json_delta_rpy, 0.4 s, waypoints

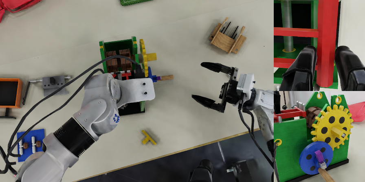R 298 -172 162, 55 83 11, 83 -55 -1, 81. L 309 22 155, 9 -21 -97, -98 14 -12, 15. Camera 149 32 835, 24 -7 -97, -27 -96 0

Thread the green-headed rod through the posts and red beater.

{"right": {"position": {"x": -0.1, "y": 0.3, "z": -0.3}, "rotation": {"roll": 0.0, "pitch": 0.0, "yaw": 0.1}, "grip": 1.00}, "left": {"position": {"x": -2.4, "y": 0.0, "z": -3.5}, "rotation": {"roll": 0.2, "pitch": 0.9, "yaw": 0.2}, "grip": 0.00}}
